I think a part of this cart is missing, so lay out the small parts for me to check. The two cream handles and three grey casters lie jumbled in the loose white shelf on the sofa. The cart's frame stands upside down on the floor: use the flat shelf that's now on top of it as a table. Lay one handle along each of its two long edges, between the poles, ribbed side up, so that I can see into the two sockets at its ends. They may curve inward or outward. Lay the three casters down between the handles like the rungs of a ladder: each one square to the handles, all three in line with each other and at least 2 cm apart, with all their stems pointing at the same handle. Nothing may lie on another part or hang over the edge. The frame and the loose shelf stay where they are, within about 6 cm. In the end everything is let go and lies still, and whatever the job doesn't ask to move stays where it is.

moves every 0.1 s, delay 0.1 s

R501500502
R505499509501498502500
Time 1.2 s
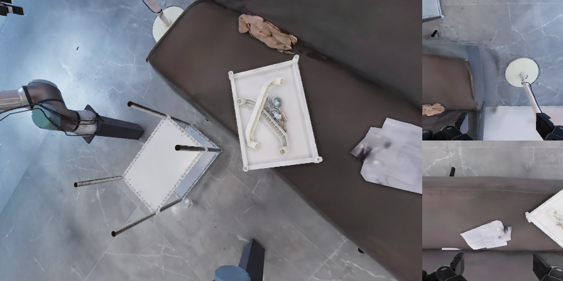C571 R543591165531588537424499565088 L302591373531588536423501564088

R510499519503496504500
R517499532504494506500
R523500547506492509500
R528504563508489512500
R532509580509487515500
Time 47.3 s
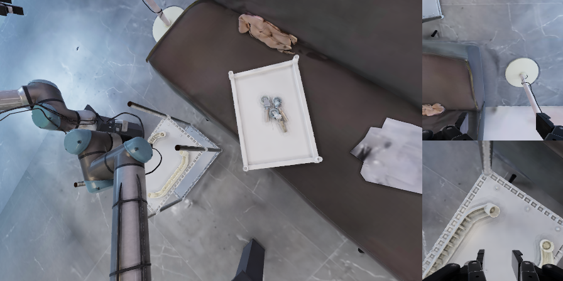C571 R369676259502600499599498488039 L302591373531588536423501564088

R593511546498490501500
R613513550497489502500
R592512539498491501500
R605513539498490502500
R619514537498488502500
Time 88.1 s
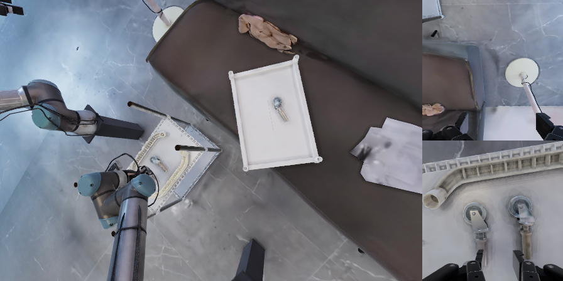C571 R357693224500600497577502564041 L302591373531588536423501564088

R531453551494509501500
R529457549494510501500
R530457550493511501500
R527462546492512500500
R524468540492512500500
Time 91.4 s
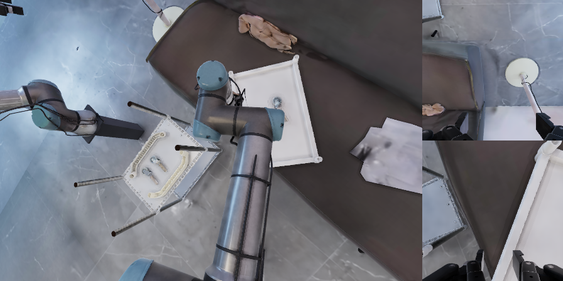C571 R463685289492599491588511545041 L302591373531588536423501564088

R637518506503501500500
R604513502
R609514497
R591512495502500500500
R567509495
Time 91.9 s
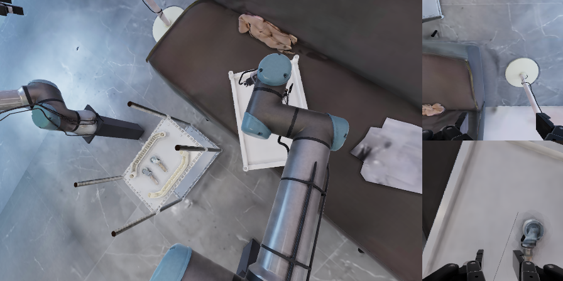C571 R499690291492599493589511545041 L302591373531588536423501564088

R543505496
R524503498
R512501499
R506500500
R503500500
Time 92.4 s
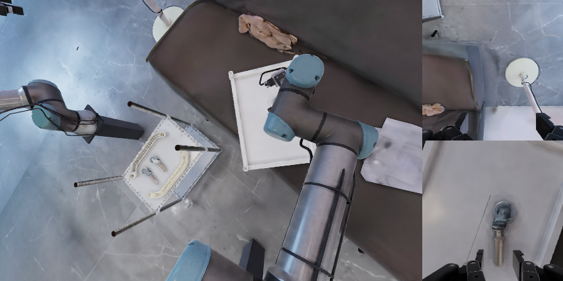C571 R512692290491599494589510545041 L302591373531588536423501564088

hold
hold
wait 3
R498505500
R498510500
R498515500
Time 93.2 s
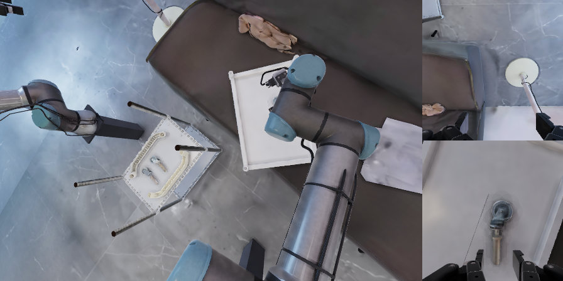C571 R513692290492600495589510545041 L302591373531588536423501564088

R497519499500501500500
R497521499
R496521499
R497517499500502500500
R497516499
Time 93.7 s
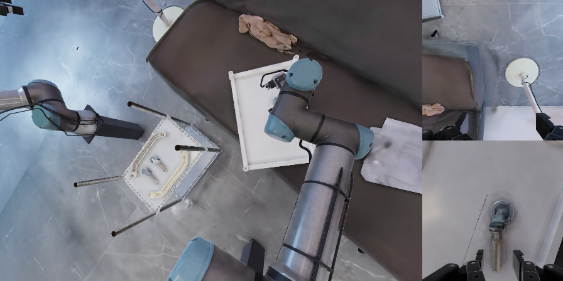C571 R512697290492600495589510544041 L302591373531588536423501564088

R497515499
R497514499
R497514499
R497513499
R498512499
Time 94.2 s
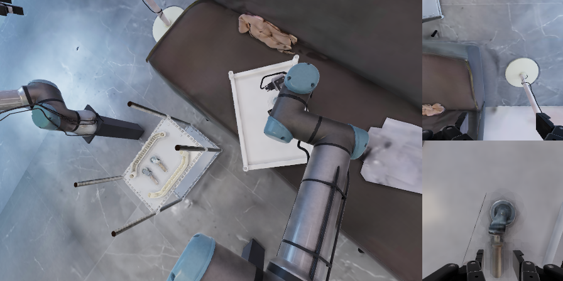C571 R512701290492600495590509543041 L302591373531588536423501564088

R498511498
R498509499
R498508499
R498508499
R498508499
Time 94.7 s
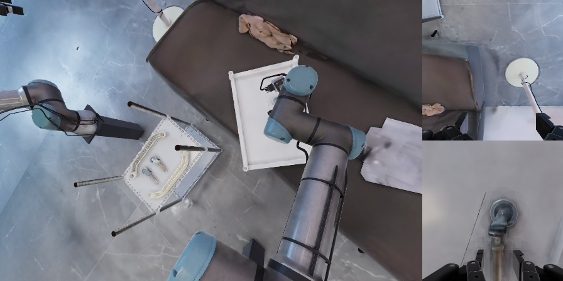C571 R512704290492600495590509543041 L302591373531588536423501564088

R498507499
R498507499
R498506499
R498506499
R498505499
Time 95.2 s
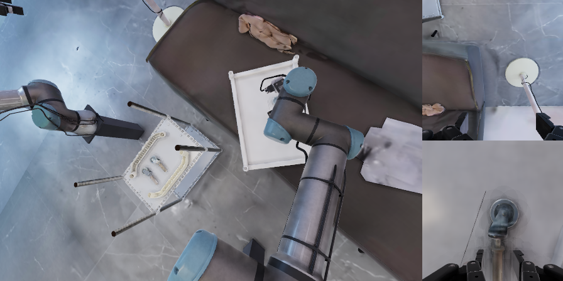C571 R512706290492600495590509543041 L302591373531588536423501564088

R498505499
R498505499
R498505499
R498505499
R498505499
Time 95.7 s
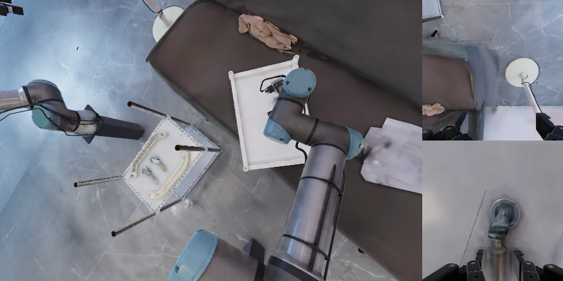C571 R511707289492600495590509543041 L302591373531588536423501564088

R498505499
R498505499
R498505499
R499504499500500500460
R499503499500500500460
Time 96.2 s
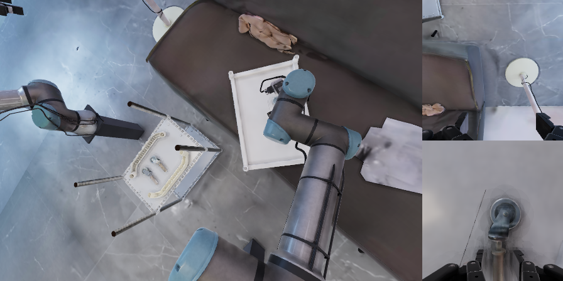C571 R511708289492600495590509543041 L302591373531588536423501564088

R499502499500500500460
R499502499
R499502499500500500471
R499501500500500500486
R499501500500500500490
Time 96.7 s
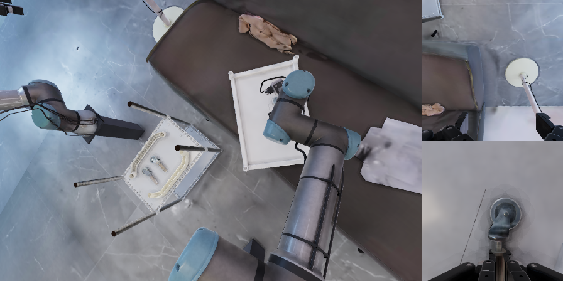C571 R511709289492600495590509543011 L302591373531588536423501564088

R499501500500500500490
R499500500500500500490
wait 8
R499496499
R499491499
R499479499
R499468500
R490455499502497499490
R480446499504495498490
R463441496505492497490
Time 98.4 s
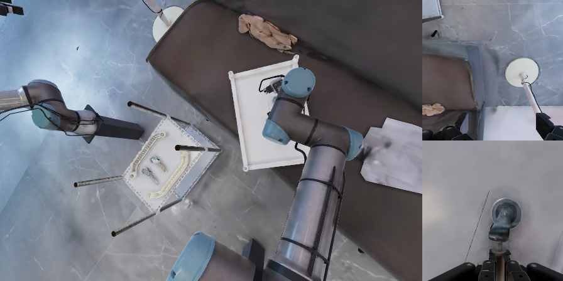C571 R510703289492600495589509544012 L302591373531588536423501564088

R449438493506490496490
R438438492507489495490
R450452494506492496490
R447452493506492496490
R444452492506491496490
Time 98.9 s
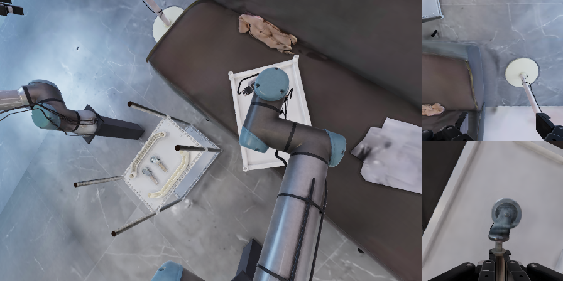C571 R496687287496600500585503552012 L302591373531588536423501564088

R437448491507491496490
R430445490507490496490
R445456492506492497490
R443456492506492497490
R441455492506491497490
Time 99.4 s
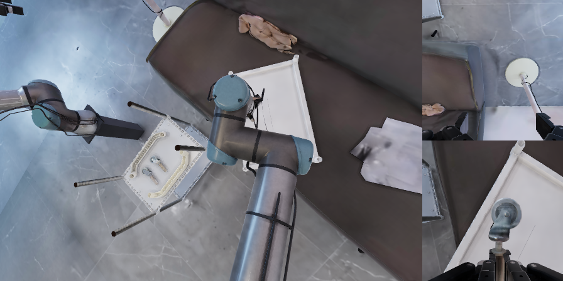C571 R477671285500600507580496560012 L302591373531588536423501564088

R435450491506490496490
R429447490507489496490
R444458492505492496490
R442457491506492496490
R440456491506492496490
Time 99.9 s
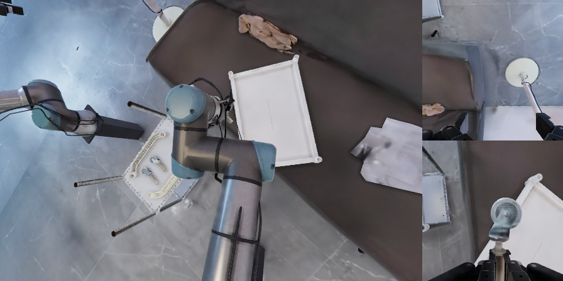C571 R459659283503599513574489567012 L302591373531588536423501564088

R434451490506491496490
R428447489507490496490
R444458492505492497490
R442456492506491497490
R445459492506491497490
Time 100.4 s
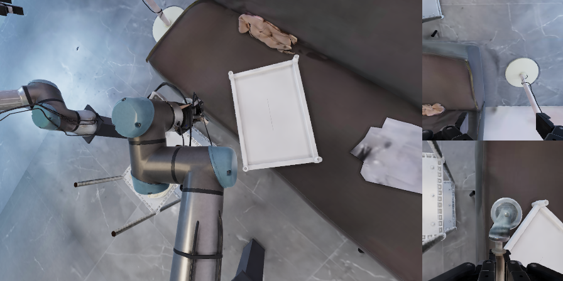C571 R439646280506598519566482573012 L302591373531588536423501564088

R444458492507490496490
R450462493507490496490
R456466494507489495490
R469475496506492497490
R480482498504494498490
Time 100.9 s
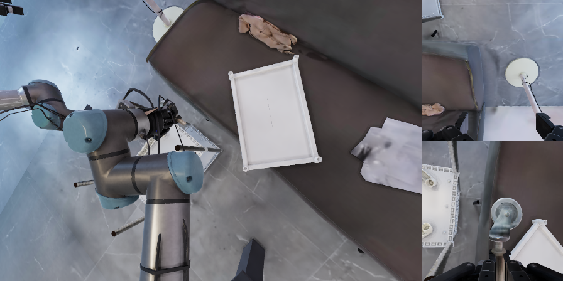C571 R425636278507596525558475578012 L302591373531588536423501564088

R489488499503497499490
R495492499
R498494500
R499495500
R500497500
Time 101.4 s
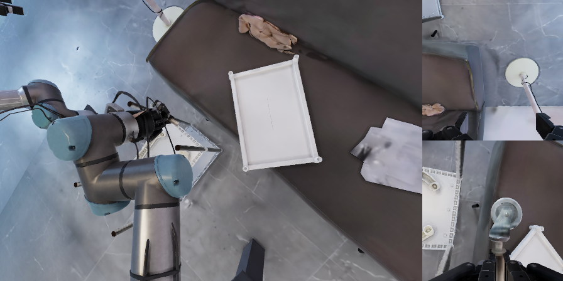C571 R421633278507596528555472579012 L302591373531588536423501564088

hold
hold
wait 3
R484522497498500500490
R446575484494501500490
R401642458488503500490
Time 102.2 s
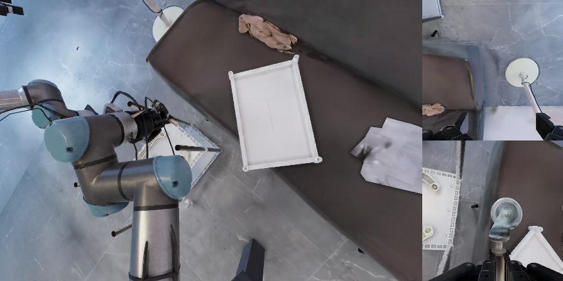C571 R419635277507596528555472579012 L302591373531588536423501564088

R408633459489503500490
R428605464491502499490
R416630440490503498490
R437600451492502498490
R452579459494502498490
